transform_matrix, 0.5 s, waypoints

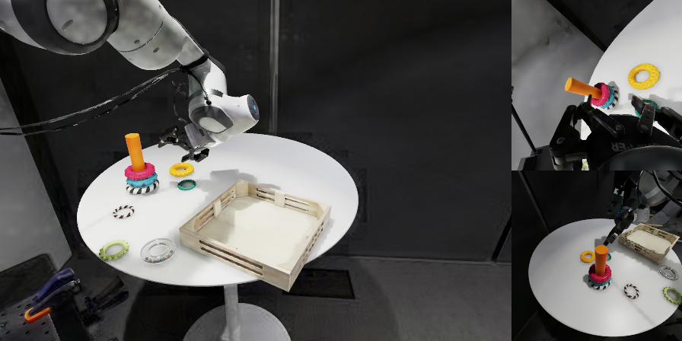R 586 332 126, -33 79 -52, 67 -19 -72, 88. Camera 184 -484 528, 61 64 -48, 72 -69 -1
matrix: 0.667 0.667 -0.330 0.586 0.584 -0.193 0.789 0.332 0.463 -0.719 -0.519 0.126; gripper: 0.088

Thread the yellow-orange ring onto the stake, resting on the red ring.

matrix: 0.275 0.955 -0.113 0.652 0.736 -0.133 0.664 0.354 0.619 -0.266 -0.739 0.079
